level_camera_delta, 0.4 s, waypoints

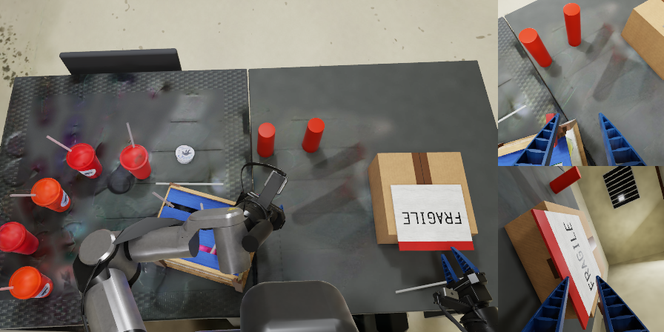R 525 1146 220, -20 26 95, 34 -88 31, 35. L 51 1061 339, 33 77 55, 85 0 -53, 48. Camera 1308, -1 92 38, 100 1 0

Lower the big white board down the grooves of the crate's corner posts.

R470539474538485465499 L500500500500500500501
